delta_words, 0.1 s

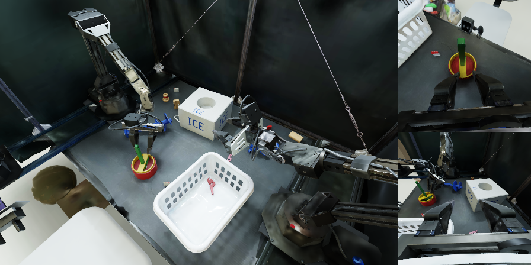R 76 457 454, -67 24 70, 72 -5 70, 61. L -216 582 447, -9 73 -68, -99 -2 12, 34. Camera 654, 0 73 68, 100 0 0

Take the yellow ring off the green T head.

R right 0 L right 2 up 5 near 3 tipnear 1 close 1
